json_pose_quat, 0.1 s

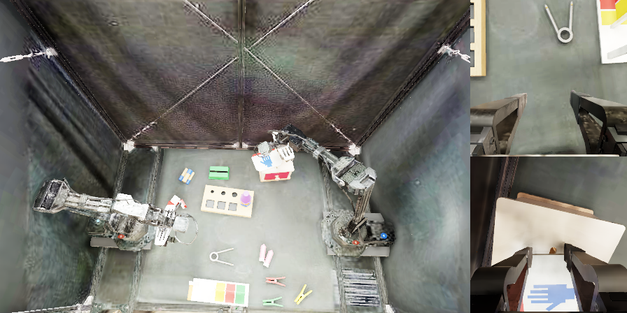R 335 -192 125, -2 -1 -100, -94 -35 2, 38. L -43 234 160, -13 -39 -91, -99 14 8, 53. Camera -231 -4 1239, 44 2 -90, 3 -100 -1
{"right": {"position": [0.335, -0.192, 0.125], "rotation": [0.010, 0.822, -0.569, -0.002], "gripper": 0.038}, "left": {"position": [-0.043, 0.234, 0.160], "rotation": [0.184, 0.648, -0.731, 0.107], "gripper": 0.053}}

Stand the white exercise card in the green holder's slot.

{"right": {"position": [0.330, -0.201, 0.161], "rotation": [-0.009, 0.809, -0.588, 0.003]}, "left": {"position": [-0.024, 0.223, 0.164], "rotation": [0.250, 0.686, -0.676, 0.105]}}
